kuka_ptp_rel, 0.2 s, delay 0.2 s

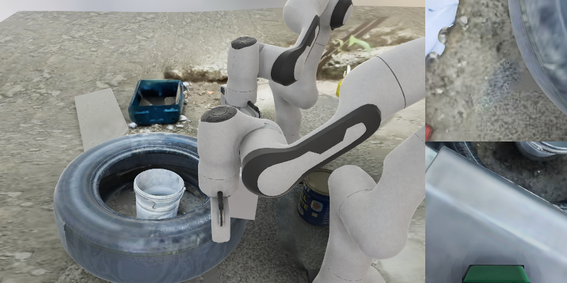R joints 21 -20 32 -134 12 116 69, 253 27 367, -1 0 -100, 38 -93 0, 29. L joints 0 -37 0 -158 1 120 45, 336 352 318, -1 2 -100, 0 -100 -2, 78. Camera 371 926 897, -3 -85 -53, -100 4 0

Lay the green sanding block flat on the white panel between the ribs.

R: GRIP(50.3)
